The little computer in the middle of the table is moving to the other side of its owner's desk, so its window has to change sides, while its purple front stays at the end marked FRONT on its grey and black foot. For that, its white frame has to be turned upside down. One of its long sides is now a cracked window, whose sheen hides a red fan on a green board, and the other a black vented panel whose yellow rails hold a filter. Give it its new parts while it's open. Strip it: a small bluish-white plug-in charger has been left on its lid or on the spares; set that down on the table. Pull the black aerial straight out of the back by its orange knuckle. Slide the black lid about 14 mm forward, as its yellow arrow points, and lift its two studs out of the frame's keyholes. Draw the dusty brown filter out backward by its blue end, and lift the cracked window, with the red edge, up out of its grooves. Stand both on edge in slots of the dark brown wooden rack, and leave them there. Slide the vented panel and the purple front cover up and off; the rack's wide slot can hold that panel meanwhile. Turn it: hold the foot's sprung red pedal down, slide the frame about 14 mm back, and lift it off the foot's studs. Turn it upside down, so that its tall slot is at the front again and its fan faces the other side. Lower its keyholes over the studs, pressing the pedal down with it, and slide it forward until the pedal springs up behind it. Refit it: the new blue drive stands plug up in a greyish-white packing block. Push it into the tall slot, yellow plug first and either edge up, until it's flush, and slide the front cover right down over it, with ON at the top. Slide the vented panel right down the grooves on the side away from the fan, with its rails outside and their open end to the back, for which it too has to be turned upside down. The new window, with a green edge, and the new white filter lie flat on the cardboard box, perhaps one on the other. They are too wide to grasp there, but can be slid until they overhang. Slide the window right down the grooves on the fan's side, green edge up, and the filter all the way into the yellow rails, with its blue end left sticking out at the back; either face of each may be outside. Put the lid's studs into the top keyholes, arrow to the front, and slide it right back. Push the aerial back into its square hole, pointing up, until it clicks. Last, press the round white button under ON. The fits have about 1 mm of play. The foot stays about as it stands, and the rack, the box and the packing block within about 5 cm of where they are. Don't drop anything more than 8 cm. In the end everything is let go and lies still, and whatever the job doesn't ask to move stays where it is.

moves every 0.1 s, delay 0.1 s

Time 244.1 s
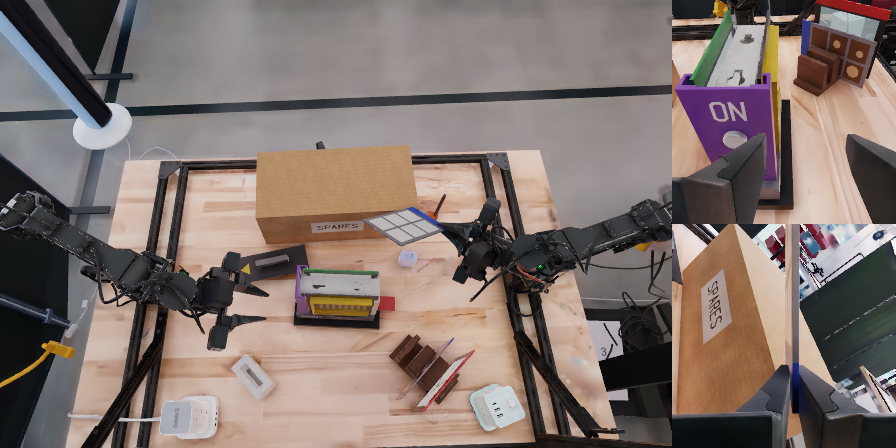C566 R552707343416516551522423560003 L461711301591542494494499400043

R502501487494493499498
R501502484494491498498
R502501487495493499498
R502501487494493499498
R503502486493492498498
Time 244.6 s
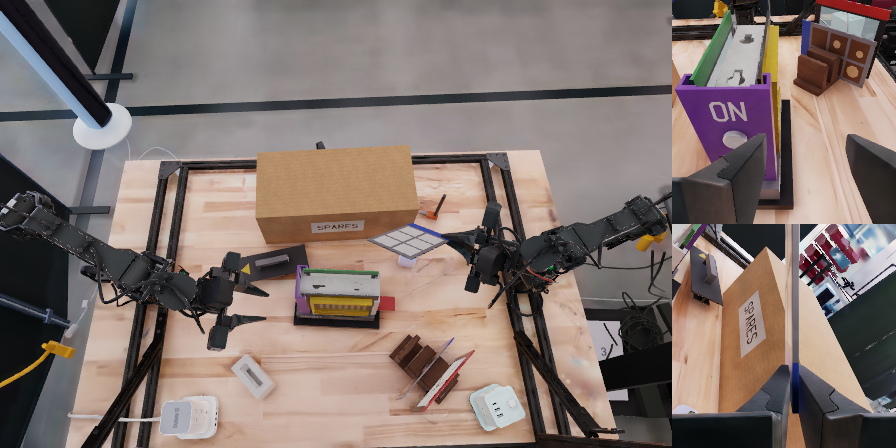C566 R554707336410522538513430570003 L461711301591542494494499400043

R503502485493492497498
R503502487494493497498
R503502487494494496498
R504503487493494495498
R504503485493493495498
